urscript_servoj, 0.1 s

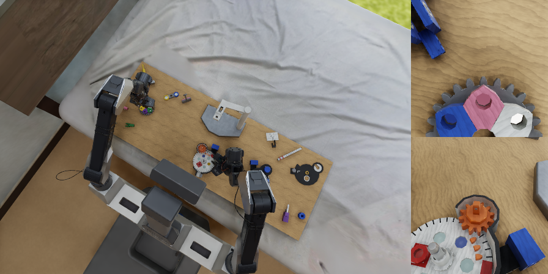R joints 34 122 -50 -24 15 -41, 308 -48 90, 15 57 -81, 97 -25 1, 28. L joints 11 130 -79 22 -4 -7, 379 404 44, -1 0 -100, 29 -96 0, 82. Camera 148 -81 1229, 20 11 -97, 49 -87 0
servoj([0.5871, 2.1316, -0.8716, -0.4221, 0.2630, -0.7218]) # right
rq_move(180) # right
servoj([0.1941, 2.2753, -1.3817, 0.3900, -0.0613, -0.1154]) # left
rq_move(35) # left

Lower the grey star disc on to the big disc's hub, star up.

rq_move(184) # right
servoj([0.1929, 2.2918, -1.3844, 0.3781, -0.0585, -0.1156]) # left
rq_move(33) # left
